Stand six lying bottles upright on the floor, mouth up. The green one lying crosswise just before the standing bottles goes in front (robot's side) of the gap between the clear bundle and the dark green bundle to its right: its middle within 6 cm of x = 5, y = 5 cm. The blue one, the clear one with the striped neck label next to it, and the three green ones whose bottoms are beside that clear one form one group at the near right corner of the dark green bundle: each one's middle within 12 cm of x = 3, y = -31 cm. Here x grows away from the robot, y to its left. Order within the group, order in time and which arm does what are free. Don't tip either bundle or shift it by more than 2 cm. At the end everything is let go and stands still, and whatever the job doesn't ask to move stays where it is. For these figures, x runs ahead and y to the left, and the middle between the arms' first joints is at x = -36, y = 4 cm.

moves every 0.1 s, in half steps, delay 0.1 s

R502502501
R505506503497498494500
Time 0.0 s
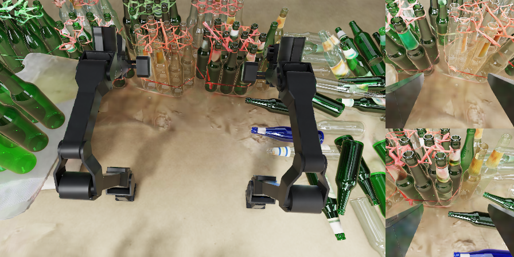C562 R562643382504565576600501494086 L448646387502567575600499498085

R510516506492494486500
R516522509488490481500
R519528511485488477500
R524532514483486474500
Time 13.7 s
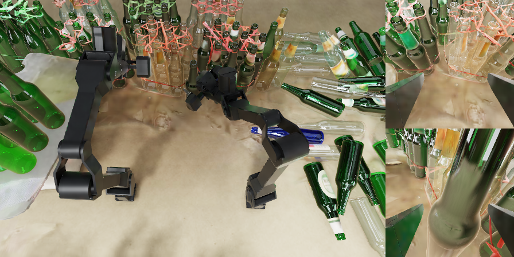C562 R500673393432534565562480576086 L448646387502567574600500498085

R516490484499488462500
R515490486498488464500
R515490486496486463500
R514490485496486463500
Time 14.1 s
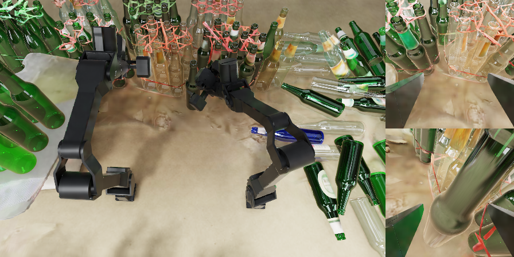C562 R504671390437552558547466581086 L448646387502567574600500498085

R515486486497486461500
R517486487496488463500
R510492492497494477500
R502500497500498493500
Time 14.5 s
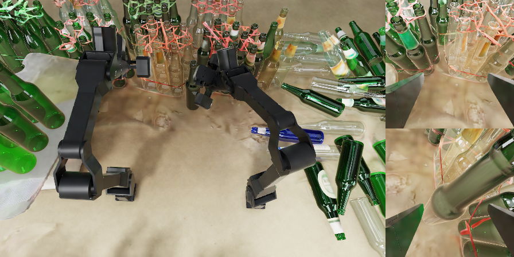C562 R507668388446566552532458585086 L448646387502567574600500498085

R500506500
R501504498
R501504498
R501506498
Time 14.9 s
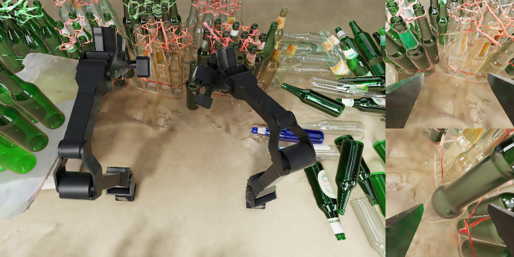C562 R507668388447566553532458585086 L448646387502567574600500498085

R499504497
hold
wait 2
R514506504499502495500
R553524513497508482500
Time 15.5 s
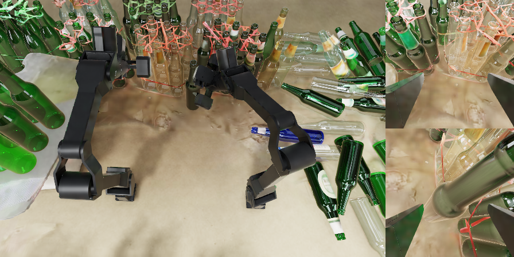C562 R507669388447567552532459585086 L448646387502567574600500498085

R606546521493516465500
R659564517487522448500
R695574496477520437500
R721576468463518432500
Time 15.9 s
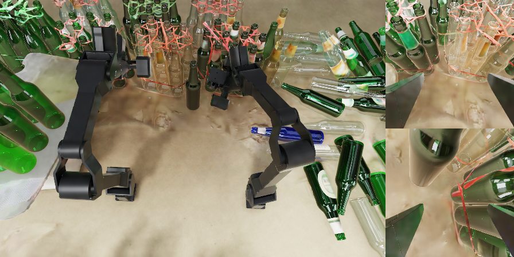C562 R530678391472581551529456585086 L448646387502567574600500498085

R727566434452514432500
R716550405443506439500
R696536383438502447500
R663520378436498460500
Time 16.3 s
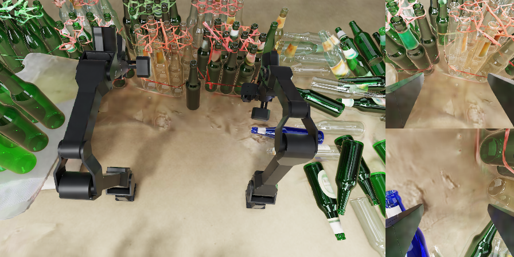C562 R574690377515597521520476595086 L448646387502567574600500498085

R625506386441496474500
R590498407454494484500
R549498441472496493500
R518500478488498497500
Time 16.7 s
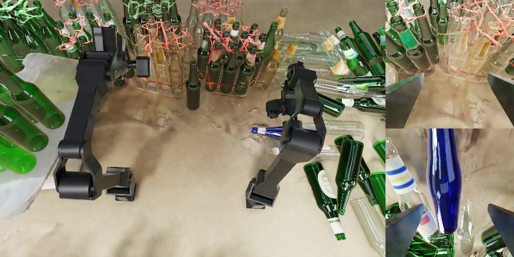C562 R598690355532594486515510598086 L448646387502567574600500498085

R503502495
R500500500
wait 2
R504510498498500499494
R506522497497500501494
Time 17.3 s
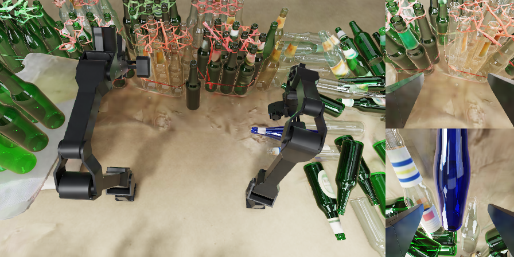C562 R598691355532593484515512598082 L448646387502567574600500498085

R505528496
R503528495
R500528496
R500530496
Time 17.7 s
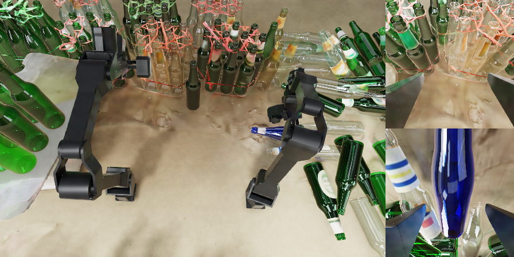C562 R599696354532593483515512598079 L448646387502567574600500498085

R499528497
R500528496
R499530495
R498530496
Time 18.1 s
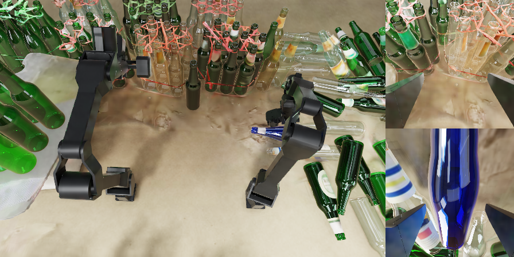C562 R599702353532593483515512598079 L448646387502567574600500498085

R499526497
R499522497
R499516497
R499512497
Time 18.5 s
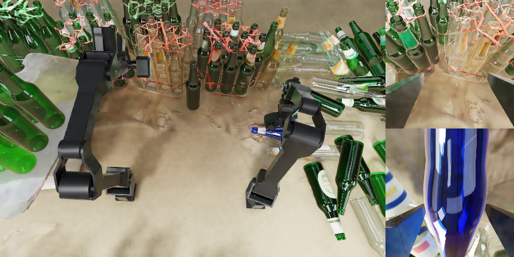C562 R599707352532593483515512598079 L448646387502567574600500498085

R499508497498500499489
R499506497498500499489
R499502497498500499465
R499502497500500500474
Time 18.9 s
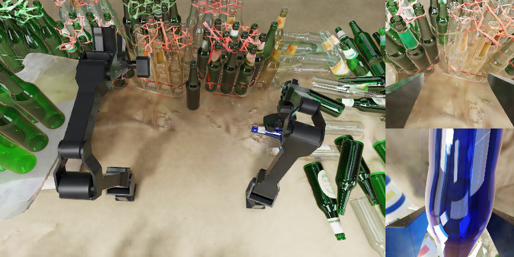C562 R599708352532593483514513598059 L448646387502567574600500498085

R499500497500500500479
R500502496499500502481
R499490497499500502481
R500478500500500500481
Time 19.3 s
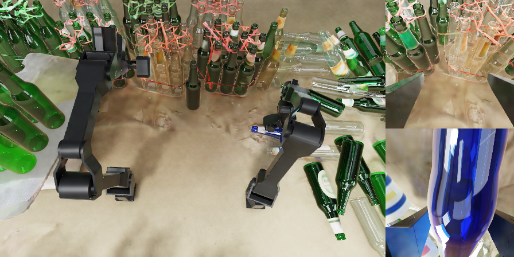C562 R599708352532593483515513598057 L448646387502567574600500498085

R499472506505502499490
R499470506510504499490
R497470505519508500490
R494472506525510501490
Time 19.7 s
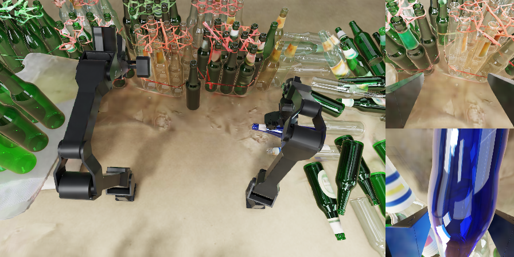C562 R598702352531594487516508598057 L448646387502567574600500498085

R492472505530510501490
R492472505530510501490
R491472507531512499490
R491472507531512499490
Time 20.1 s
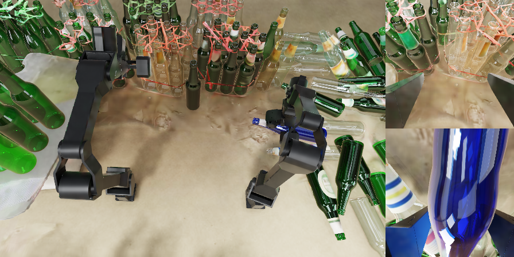C562 R597697353530595504524488596057 L448646387502567574600500498085

R490474506531510502490
R490472506532510500490
R487474506532512500490
R485474505531512499490
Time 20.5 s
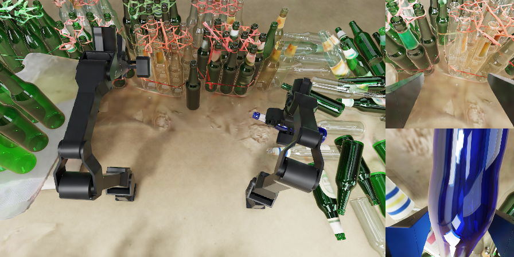C562 R595693354530593520531471591057 L448646387502567574600500498085

R485474505532512500490
R485474505532512500490
R484476507531512502490
R484476507530510501490
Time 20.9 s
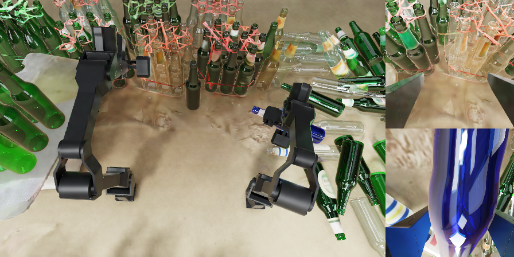C562 R591688355533586538539451578057 L448646387502567574600500498085

R483476506531510499490
R484474504531512499490
R483476506530512501490
R484476504530510501490
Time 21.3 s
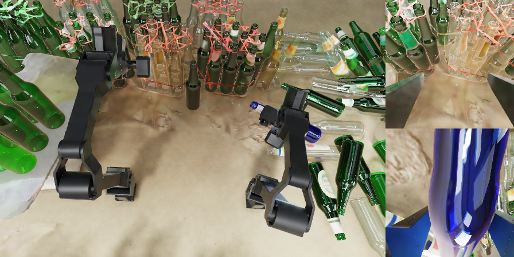C562 R588684356535579551544438565057 L448646387502567574600500498085

R484478504530510501490
R481476505531510499490
R481476505529512498490
R481476505528512500490
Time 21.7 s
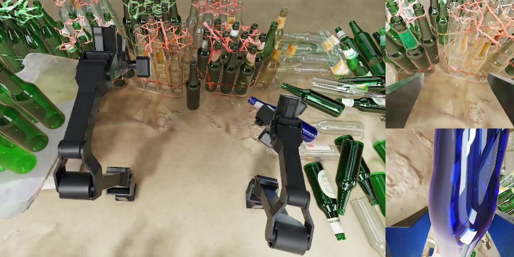C562 R584680357539567563548427549057 L448646387502567574600500498085

R482478503530510501490
R482478503528510500490
R489486503516506500490
R497490501507504500490
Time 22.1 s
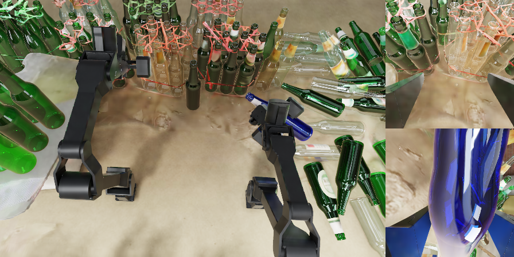C562 R580676358544555571551420530057 L448646387502567574600500498085

hold
hold
hold
R501496503
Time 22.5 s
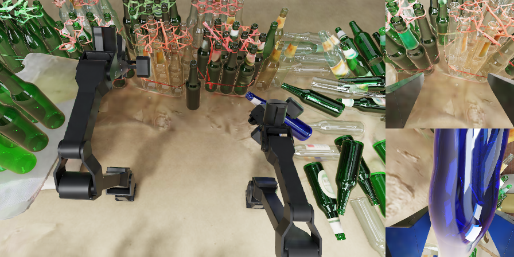C562 R580676358544554571551419530057 L448646387502567574600500498085

hold
hold
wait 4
R500500504502500504490
R499496521506502513490
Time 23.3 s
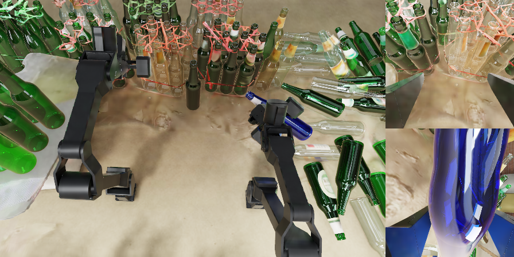C562 R580676358544554572551419529057 L448646387502567574600500498085

R500490544515504525490
R502486564524506535490
R503486581529508545490
R510484594532510552490
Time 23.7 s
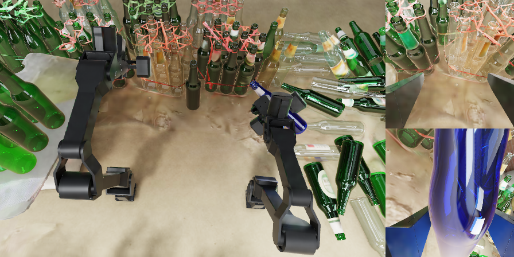C562 R580674370535553577570430516057 L448646387502567574600500498085

R517488601534510557490
R526492601534508557490
R534498599534506557490
R540502591532504556490
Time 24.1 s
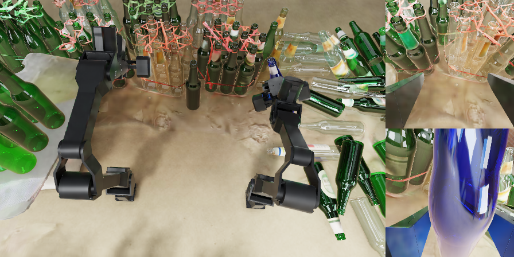C562 R585673390522546586592461497057 L448646387502567574600500498085

R541508580528502551490
R539512565524500546490
R535512551519498539490
R528510535513498529490
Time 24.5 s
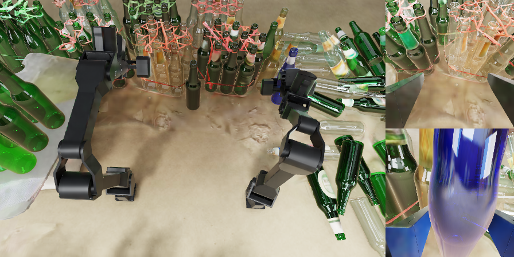C562 R593675404510536593599494492057 L448646387502567574600500498085

R516506521509500517490
R504500509503500506490
hold
hold
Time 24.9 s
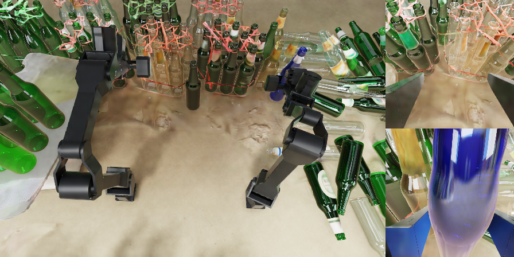C562 R595676407508534594600502491057 L448646387502567574600500498085

hold
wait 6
R503510499
R504518500
R503520499
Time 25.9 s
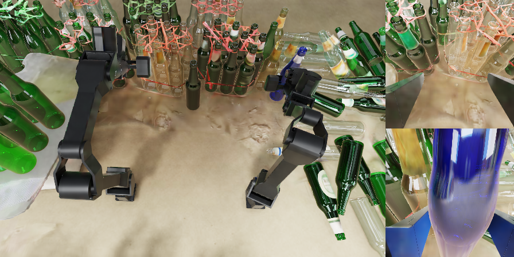C562 R595677407507534594600502491057 L448646387502567574600500498085

R503516499
R502516501
R500520500
R500514500500498500529
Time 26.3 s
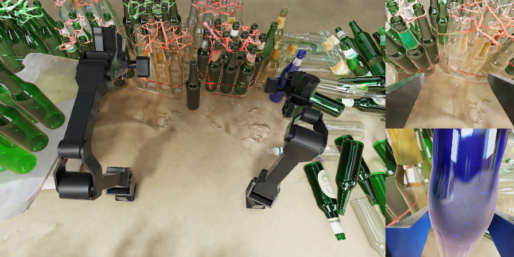C562 R596680407507533594600502491057 L448646387502567574600500498085

R500508500500500500529
R498504499500500500525
R499506497
R500500488
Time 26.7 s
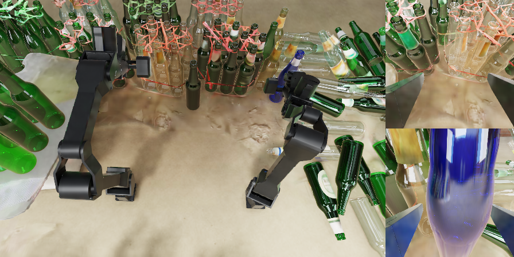C562 R595680407507532594600501492087 L448646387502567574600500498085

R497496477
R500496472501506514500
R499496474503512527500
R498494476505516535500
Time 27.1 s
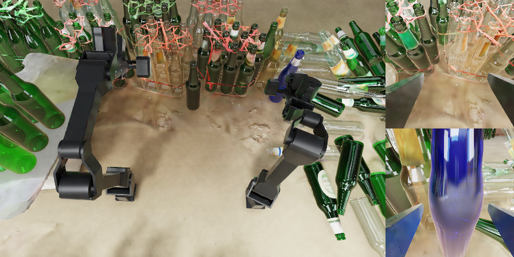C562 R596678403508531595599510488086 L448646387502567574600500498085

R501494475505516535500
R503494476505516535500
R504494477505516538500
R502494478504516537500
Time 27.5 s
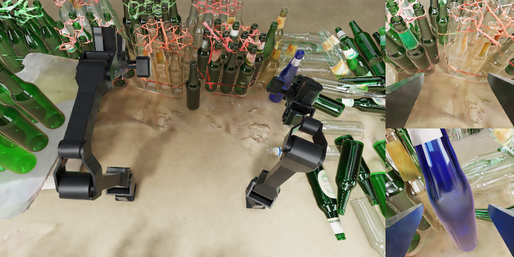C562 R596675398511529595592534479086 L448646387502567574600500498085

R502494478505516535500
R501494479505516535500
R505494480505516535500
R505494480505516535500
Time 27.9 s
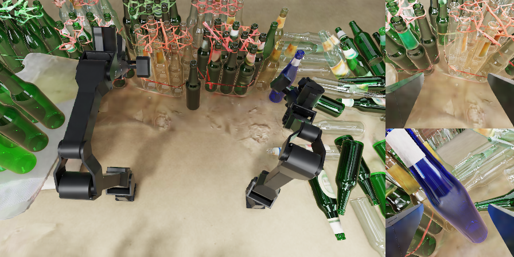C562 R597672395515529595578556471086 L448646387502567574600500498085

R503492479506516536500
R503492479506516536500
R504492481505516535500
R504492481505516535500
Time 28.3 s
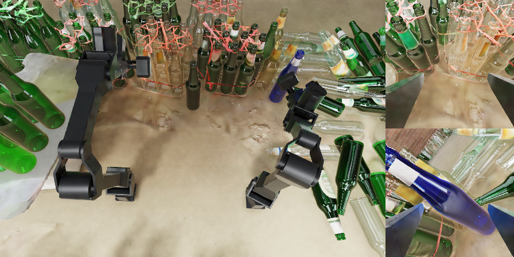C562 R598669391518528594559574467086 L448646387502567574600500498085

R504492481505516538500
R505490480505516538500
R507492481504516537500
R503496488501510522500
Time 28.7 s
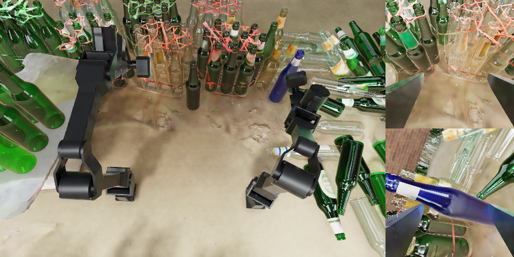C562 R599666387522529593534587464086 L448646387502567574600500498085

R500502496500504507500
R500504500
R500506500
R501506498
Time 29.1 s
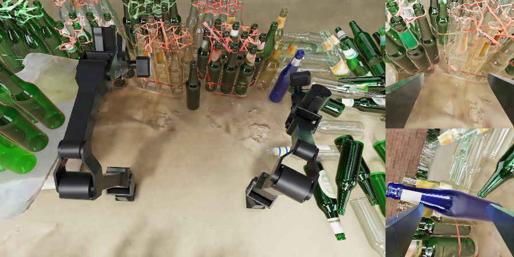C562 R600665387523529593531588465086 L448646387502567574600500498085

R500506500
R500506500
hold
hold
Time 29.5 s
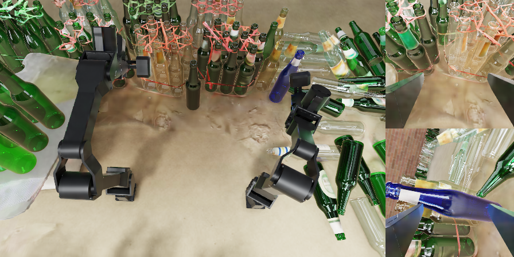C562 R600666387523530593531588464086 L448646387502567574600500498085

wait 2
R508504495500502504500
R532508482496512514500
R563520460492526530500
R588526438492540544500
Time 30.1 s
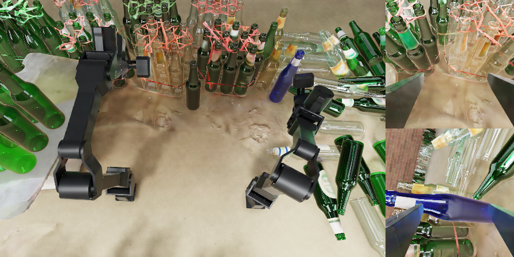C562 R606668383528535589519589459086 L448646387502567574600500498085

R604530415494550557500
R608534392496560565500
R604534371500570572500
R590536356505576575500
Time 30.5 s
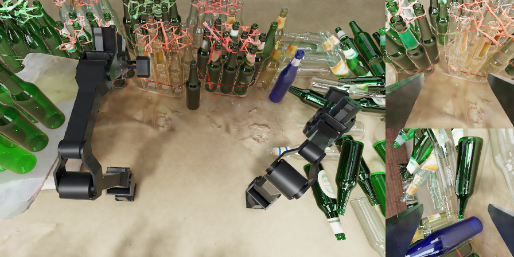C562 R628675362543554573463584460086 L448646387502567574600500498085

R573530348512580574500
R553526348517582570500
R530520358517578566500
R511514374518570557500
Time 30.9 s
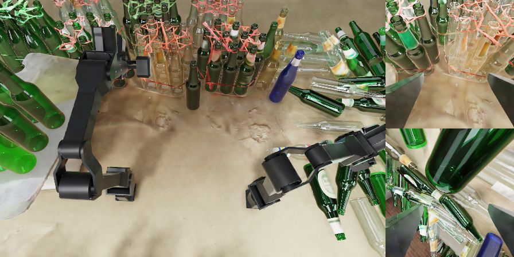C562 R640681331548571552416554503086 L448646387502567574600500498085

R503506397518562545500
R496506424515548534500
R496500456509528519500
R497500485505510508500
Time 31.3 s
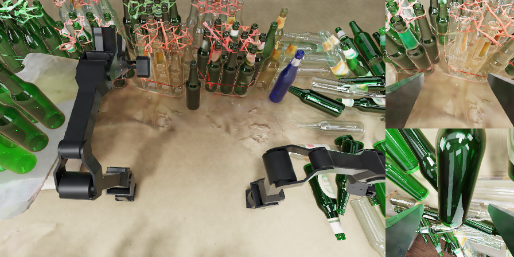C562 R640682314545578543412530537086 L448646387502567574600500498085

R499498497
hold
hold
hold
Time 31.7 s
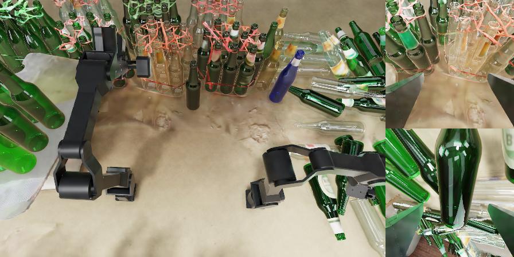C562 R640682314545578543412530537086 L448646387502567574600500498085

R502508504500502500500
R505518508503504499500
R508528507
R509528505
R510526506
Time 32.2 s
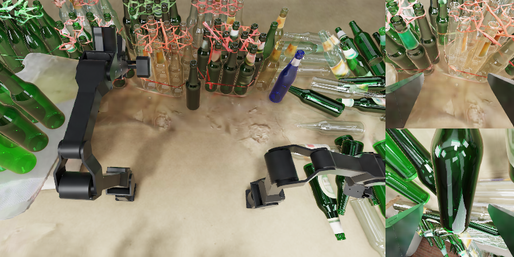C562 R641686315546577544413530539086 L448646387502567574600500498085

R509526508
R510524506
R510526506
R511526504
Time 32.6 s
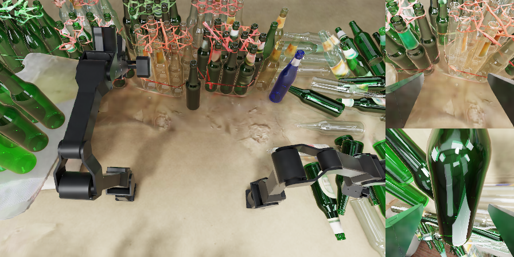C562 R643690317546577544413530539086 L448646387502567574600500498085

R510528506
R510524503
R507520504
R505516503
